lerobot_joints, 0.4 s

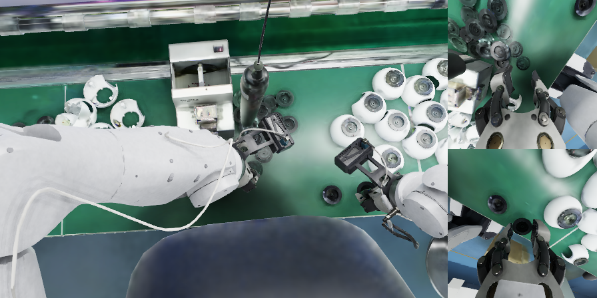R joints -107 42 78 -136 15 11 21, 262 -298 42, 18 13 -98, 57 -82 -1, 40. L joints 137 92 -130 -110 -42 7 -11, 325 -52 68, 15 -35 -92, -91 -41 1, 36. Camera 185 10 904, 21 -1 -98, -7 -100 0
{"right_j1.pos": -107.3, "right_j2.pos": 42.1, "right_j3.pos": 77.6, "right_j4.pos": -136.2, "right_j5.pos": 14.6, "right_j6.pos": 10.8, "right_j7.pos": 20.5, "right_grip.pos": 33, "left_j1.pos": 136.6, "left_j2.pos": 92.3, "left_j3.pos": -129.5, "left_j4.pos": -110.4, "left_j5.pos": -42.3, "left_j6.pos": 7.3, "left_j7.pos": -10.8, "left_grip.pos": 30}

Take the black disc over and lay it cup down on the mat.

{"right_j1.pos": -114.8, "right_j2.pos": 40.1, "right_j3.pos": 80.5, "right_j4.pos": -133.7, "right_j5.pos": 12.5, "right_j6.pos": 13.2, "right_j7.pos": 18.3, "right_grip.pos": 24, "left_j1.pos": 138.6, "left_j2.pos": 95.7, "left_j3.pos": -129.8, "left_j4.pos": -106.9, "left_j5.pos": -43.8, "left_j6.pos": 8.2, "left_j7.pos": -13.3, "left_grip.pos": 31}
